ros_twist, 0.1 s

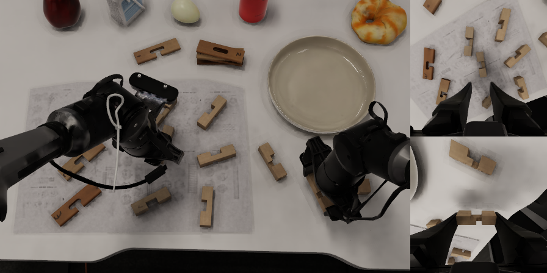R 229 -174 46, -2 3 -100, -91 -42 0, 69. L 280 126 79, 12 -8 -99, -40 -92 2, 34. Camera -1 26 859, 37 0 -93, 4 -100 1

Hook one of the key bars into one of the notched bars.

right_twist: {linear: {x: 0.000, y: 0.000, z: 0.000}, angular: {x: 0.00, y: 0.00, z: 0.00}}
right_gripper: {position: 0.057}
left_twist: {linear: {x: 0.004, y: -0.014, z: -0.022}, angular: {x: 0.07, y: 0.08, z: 0.13}}
left_gripper: {position: 0.042}
